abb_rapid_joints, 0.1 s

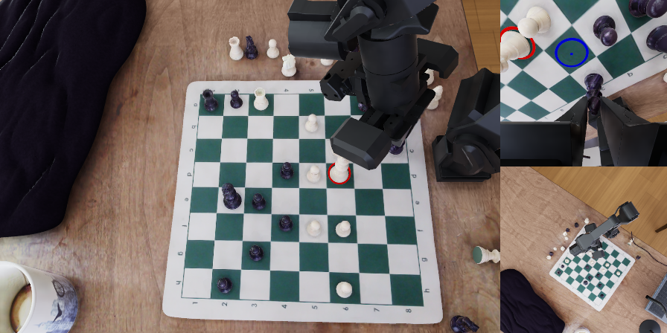R joints -22 72 36 -74 -6 16, 89 -17 51, -28 22 -94, -62 -78 0, 10. Camera 238 233 578, 9 -36 -93, -100 -3 -8
MoveAbsJ [-21.7,71.8,35.7,-73.6,-5.5,15.8], vmax, fine, tool0;
g_MoveTo 10.0;

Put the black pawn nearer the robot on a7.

MoveAbsJ [-21.9,72.5,34.6,-71.7,-5.8,15.4], vmax, fine, tool0;
g_MoveTo 0.0;
